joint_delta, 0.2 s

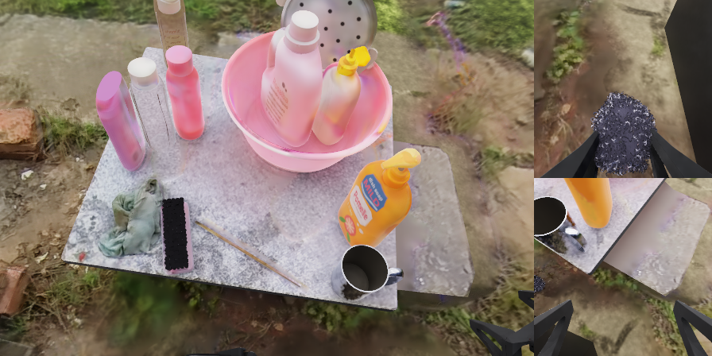R joints 1 45 -1 -122 -49 -3 70, 376 -299 139, 62 25 -75, 36 -93 -1, 99. L joints 30 -27 -70 67 17 -43 -5, 318 44 -149, -5 -73 -68, -100 2 5, 44. Camera 303 108 690, 49 -11 -86, -8 -99 8

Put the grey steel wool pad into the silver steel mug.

L502479550651623532287480
